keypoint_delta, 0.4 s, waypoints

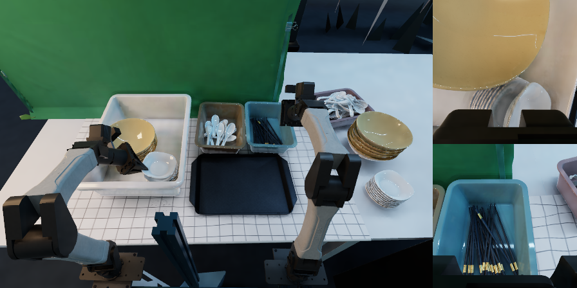R 304 656 640, 3 73 69, 100 0 -5, 40. L -262 699 442, 44 78 44, 75 -59 30, 4. Camera 832, 1 78 63, 100 -1 0

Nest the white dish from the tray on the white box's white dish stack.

R500500500495500500504500500 L504511501492506499498499501
